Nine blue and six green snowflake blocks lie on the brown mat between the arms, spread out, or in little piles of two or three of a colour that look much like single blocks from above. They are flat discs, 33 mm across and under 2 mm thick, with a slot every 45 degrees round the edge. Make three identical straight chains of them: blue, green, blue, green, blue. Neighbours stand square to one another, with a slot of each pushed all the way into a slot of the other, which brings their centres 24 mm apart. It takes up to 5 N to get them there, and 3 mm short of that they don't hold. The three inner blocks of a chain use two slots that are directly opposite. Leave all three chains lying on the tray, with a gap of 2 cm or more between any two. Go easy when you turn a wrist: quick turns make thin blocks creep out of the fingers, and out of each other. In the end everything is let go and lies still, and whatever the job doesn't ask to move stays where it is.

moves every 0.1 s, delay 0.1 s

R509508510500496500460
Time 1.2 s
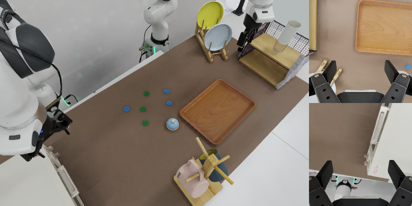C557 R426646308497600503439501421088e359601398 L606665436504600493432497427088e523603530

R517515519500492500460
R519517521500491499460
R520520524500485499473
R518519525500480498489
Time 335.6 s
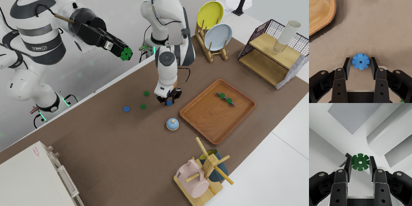C557 R485581337569495428554571546032e331602403 L521739408508600503403508476042e511610506

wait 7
L499501501500500500495
L498501500500500500495
L497501500500500500491
L498501501501500500495
L498501501
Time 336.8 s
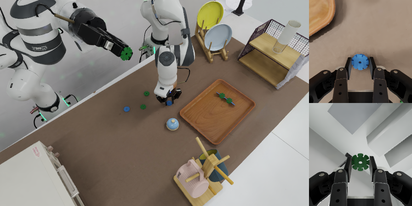C557 R485581337569495428554571546032e331602403 L520739408508600502403508476035e511610506

L499501502
L499501502
L499501502
L499501502
L499501502
L499501502
L499501502
L499501502
L499501502
L499501502
L499501502
L499501502
L499501502
L499501502
L499495502501500499494
L499488502501500499494
L500485502501500500495
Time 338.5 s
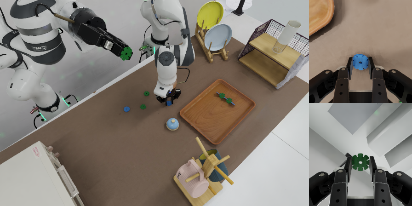C557 R485581337569494428554571546032e331602403 L520739408508600502403508476032e511610506

L500482502
L499482505
L499481506500500502490
L497482514499500504490
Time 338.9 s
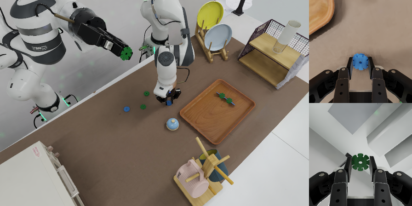C557 R485581337569494428554571546032e331602403 L520739408508600503403509476032e511610507

L496482521498500506490
L495483521498500507490
L494484522497500508490
L493485520497501508490
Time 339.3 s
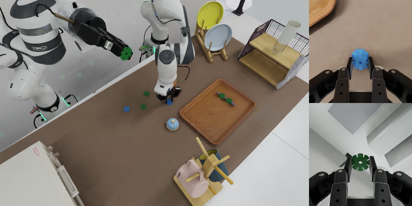C557 R485581337569494428554571546032e331602403 L520739412507600503403508475032e511609509

L493487518497501507490
L492487515497501506490
L492488513497501506490
L492490512498501505490
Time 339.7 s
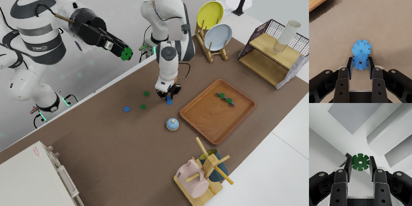C557 R486581337569495428554571546032e331602403 L520739416505600503403505475032e512607512

L493491511498501505490
L493493509498501505490
L494495508498501505490
L494495507499501505490
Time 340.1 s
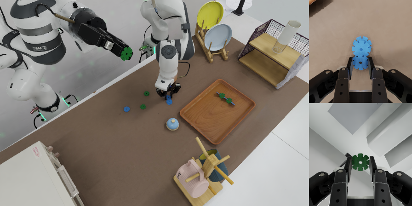C557 R486581337569494428554571546032e331602403 L520739417504600502403504475032e512607513

L494495507499501505490
L494494507499501505490
L494494507499501504490
L494494507499501504490
L494494507499501504490
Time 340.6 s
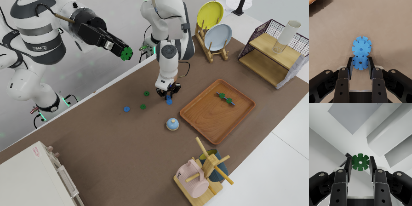C557 R486581337569494428554571546032e331602403 L519739417504600501403504475032e512607514

L494494506500501504490
L496494504
L498494500
L500494498
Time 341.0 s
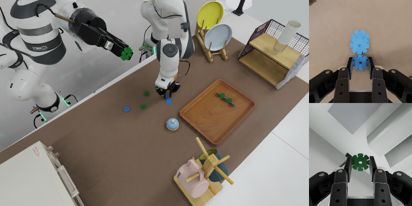C557 R486581337569494428554571546032e331602403 L518739420500600501403501476032e512606515

L500494497
L501496497
L501498498
hold
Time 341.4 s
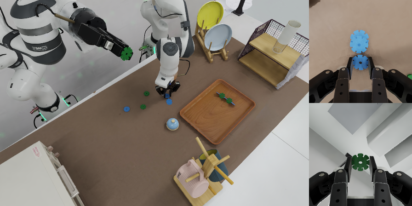C557 R486581337569494428554571546032e331602403 L518738419500600500403500476032e512606516

hold
hold
L500502498
L500503498
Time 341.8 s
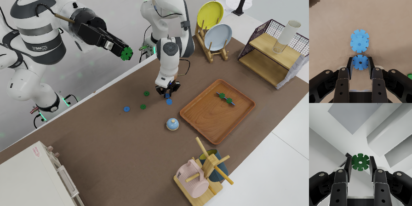C557 R486581337569494428554571546032e331602403 L518738420500600501403500476032e512606516

L500505498
L500506498
L500507498
L500507498
L500508498
L500508498
L500509498500500500514
L500509498500500500511
L500510498500500500511
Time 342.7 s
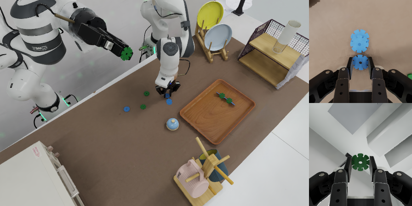C557 R486581337569494428554571546032e331602403 L518738420500600501403500476037e512606516

L500510498
L500510498
L500509498
L500509497
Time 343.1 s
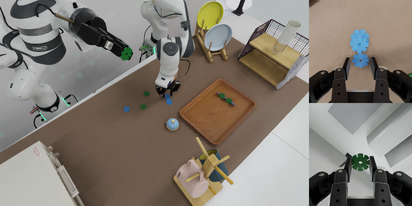C557 R486581337569494428554571546032e331602403 L518738420500600501403500476043e512606516

L500508497
L500506496
L500503497
L500502498
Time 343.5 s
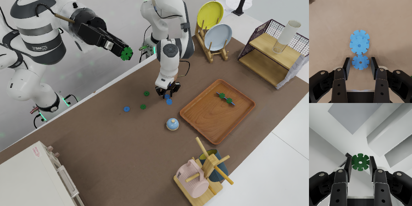C557 R486581337569494428554571546032e331602403 L518740420500600501403500476043e512606515

L500502498
L500502499
L500502499
L500502499
L500502499
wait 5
L500502501500500500495
L500502502500500500495
L499502503500500500490
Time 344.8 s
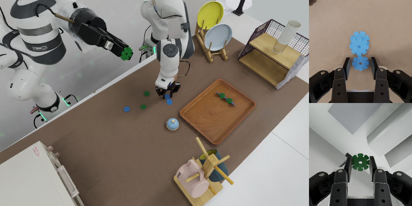C557 R486581337569494428554571546032e331602403 L518739419500600500403500476040e512606515

L498502504500500500495
L498503504500500500495
L497503505
L497503505
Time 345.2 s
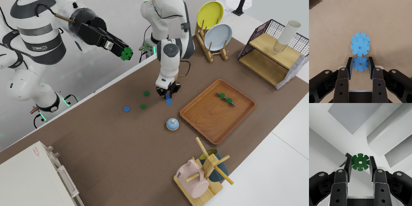C557 R486581337569494428554571546032e331602403 L519739419500600500403500476033e512606515

L497503505
L497503505
L497503505
L497503505
L497503505
L497503505
L497503505
L497503505
L497503505
L497503505
L497503505
L497503505
L497497505501500500468
L497491505501500500468
L497475505501500500469
L497459505501500500469
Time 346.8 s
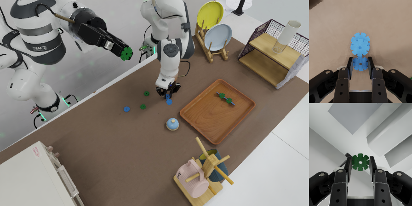C557 R486581337569494428554571546032e331602403 L518739419500600500403500476032e512606515

L498444505498502504469
L499432505495504508490
L500426506492506511490
L501426508491507513490
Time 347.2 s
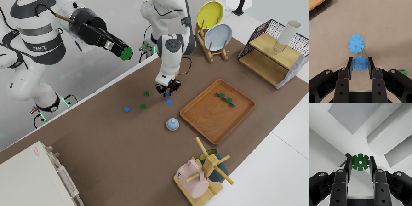C557 R486581337569494428554571546032e331602403 L517729416495600498402495478032e512605520

L500428507491507513490
L499430505491507513490
L497432502490507513490
L496433499490507513490
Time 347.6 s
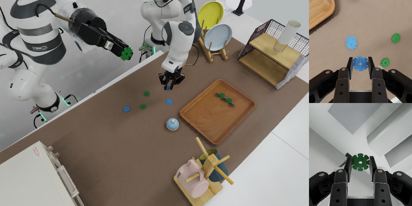C557 R486581337569494428554571546032e331602403 L518712415481598489403480486032e513602530

L496435497489507512490
L496435496489507512490
L495435494489508512490
L494435494488508513490
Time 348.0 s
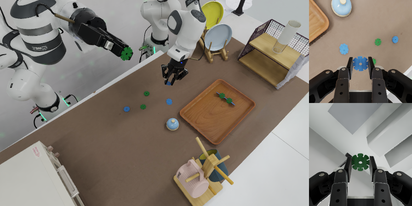C557 R486581337569494428554571546032e331602403 L518697410469593479406467495032e513601535

L494436492488507513490
L494436491487507512490
L494437491487507512490
L493436491487507512490
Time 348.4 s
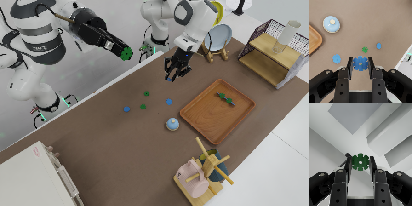C557 R486581337569494428554571546032e331602403 L517682404457585470410456506032e514601536

L493436491487507512490
L493437490486507511490
L493438489486507511490
L492439488485507511490
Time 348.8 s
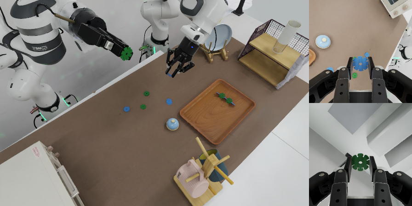C557 R486581337569494428554571546032e331602403 L517666398446574461416448517032e515601536

L492440487485507511490
L493441486485506510490
L493441486485506510490
L493441486485506510490
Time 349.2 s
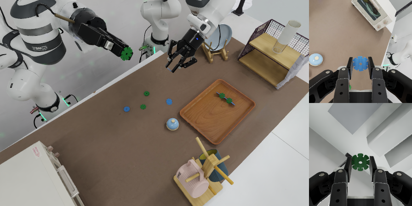C557 R486581337569494428554571546032e331602403 L516652392438561452422444528032e516601535

L493441487485506510490
L493441487484506509490
L492440488484505509490
L492440489484505509490
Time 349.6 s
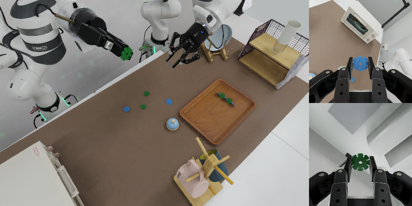C557 R486581337569494428554571546032e331602403 L515638385431547445429442539032e517602532

L492440490483505508490
L492439491483505508490
L492439491483504508490
L492439492483504508490
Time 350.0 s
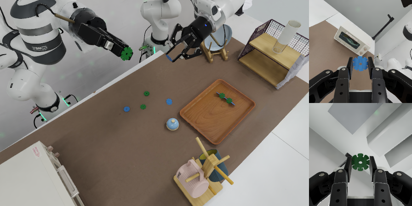C557 R486581337569494428554571546032e331602403 L514624379427531439434444550032e517602530

L492440492482504508490
L492440492482504507490
L492440493482503507490
L492439493482503507490
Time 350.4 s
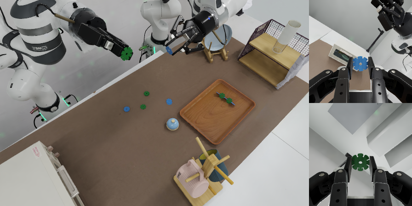C557 R486581337569494428554571546032e331602403 L513610373425514435439448559032e517603526

L490439493482502507490
L488439492482502507490
L485440490482502507490
L484441488481501506490
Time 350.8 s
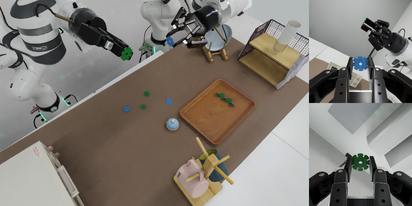C557 R486581337569494428554571546032e331602403 L513597368426497433442453567032e517604522

L481443485481500506490
L479444483481500506490
L475447481482499506490
L473449479482499506490
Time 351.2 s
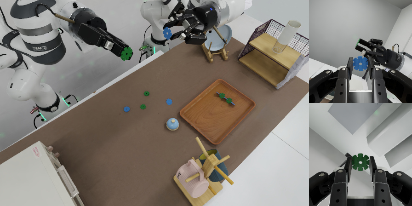C557 R486581337569494428554571546032e331602403 L510585361428480434444461573032e517606516

L469453477482498506490
L467457476481498506490
L465463477485499504490
L465468480489500502490
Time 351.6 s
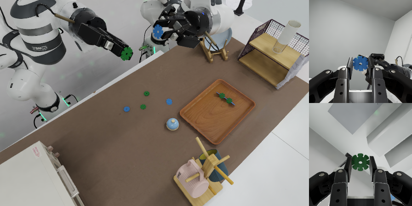C557 R486581337569494428554571546032e331602403 L503578351433464435443469576032e516610508

L469470484492501501490
L477470494494501500490
L480471498495501500490
L481472501495501500490
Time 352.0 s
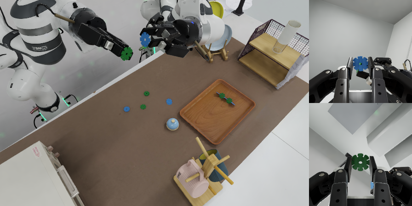C557 R486581337569494428554571546032e331602403 L496577343434460436443471577032e514614500

L481473502495502500490
L480474502496502500490
L481475503496502499490
L484475505496502499490
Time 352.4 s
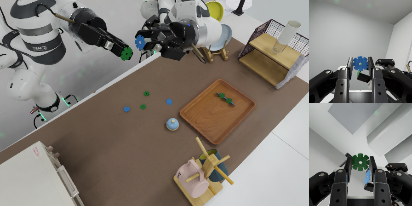C557 R486581337569494428554571546032e331602403 L494577340434460436443472577032e514616497

L485474506496502499490
L485474507496502500490
L483474506497502500490
L484475507497502500490
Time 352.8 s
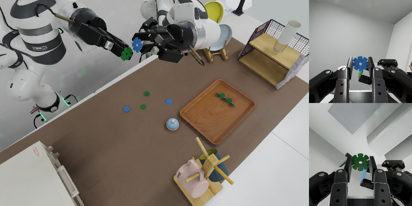C557 R486581337569494428554571546032e331602403 L492577338434459436442473577032e513618495

L485474509497502500490
L486475511497502500490
L488475512497502500490
L488475513497503500490
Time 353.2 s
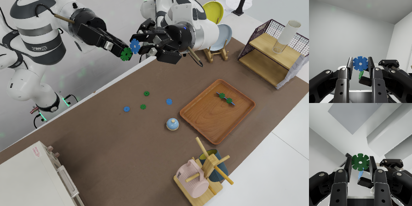C557 R486581336569495428554571546032e331602403 L491576337435459436442473577032e513619494

L488475513497503500490
L489477512497503500490
R501504502 L490482511
R501506502 L492488509
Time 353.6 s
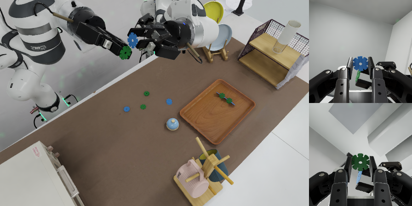C557 R485580336569494428554570546032e331602403 L489572339434458438443475578032e513619494

R500504500 L499498505
R498502499 L505504502
R497500499 L507506501
R497499499 L505506501
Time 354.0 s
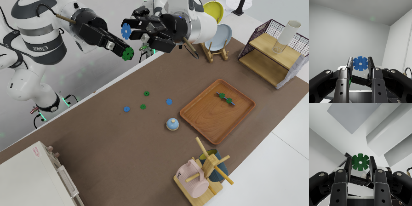C557 R486581337569495428553571546032e332602403 L487569340433457439444475579032e512618494

R497499499 L502505501
R497499499 L500504501
R497499499 L500501502
R497499499 L500500502
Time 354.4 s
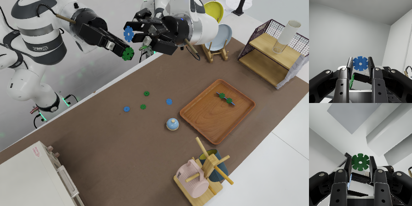C557 R486581337569495428553571546032e332602403 L488571340433458439444475579032e512618494

R497499499 L500499502
R497499499
R497499499
R497499499
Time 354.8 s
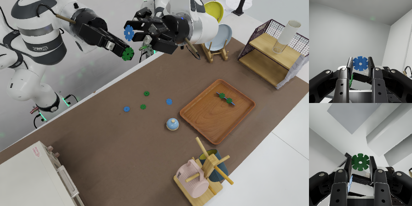C557 R486581337569495428553571546032e332602403 L488570341433458439444475579032e512618495

R497499500
R498499501
R498499501
R498499501
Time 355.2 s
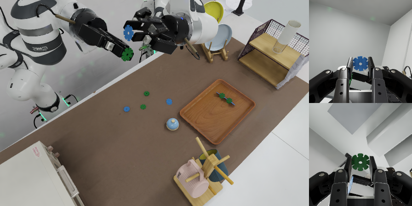C557 R486581337569495428554571546032e332602403 L488570341433457439445474579032e512618495

hold
hold
hold
hold
